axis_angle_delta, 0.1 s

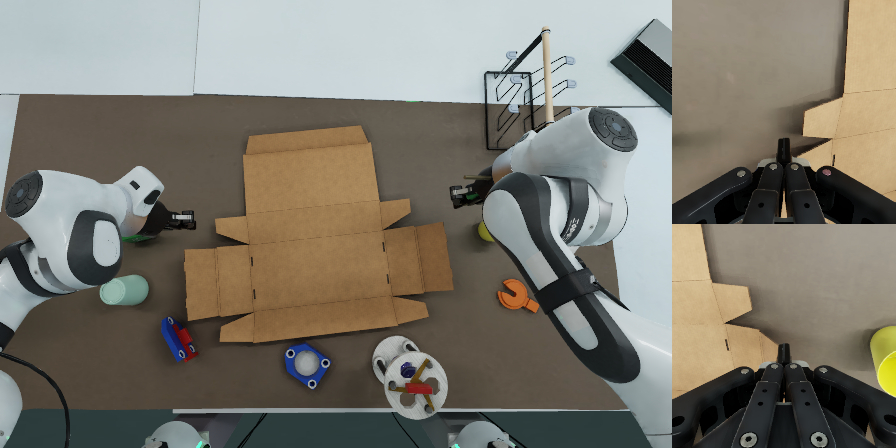R 615 -275 159, -6 20 -98, 5 -98 -20, 0. L 568 332 90, 1 -29 -96, 9 -95 29, 1. Camera 458 11 882, 15 -2 -99, 1 -100 2

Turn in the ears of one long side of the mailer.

right position: 1.4 2.4 -3.3; rotation: 0.88 -0.34 0.34 4.1
left position: 0.3 -0.5 -3.1; rotation: -0.88 -0.29 0.39 3.8; gripper: 0.0
